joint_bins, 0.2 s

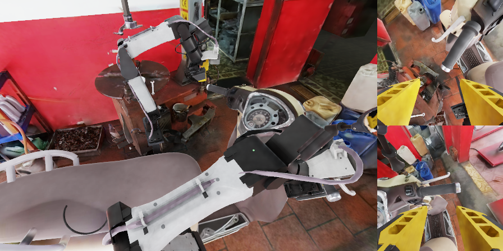R joints 7 64 78 -52 8 25, 318 -290 324, 80 -4 -60, -23 -94 -25, 51. L joints -1 76 93 -79 3 30, 286 299 290, 48 -6 -88, -47 -86 -20, 71. Camera -31 -416 718, 22 68 -70, 95 -31 0

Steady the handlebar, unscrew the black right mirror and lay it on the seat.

149 126 118 151 159 152 136 120 130 128 130 126 145 190
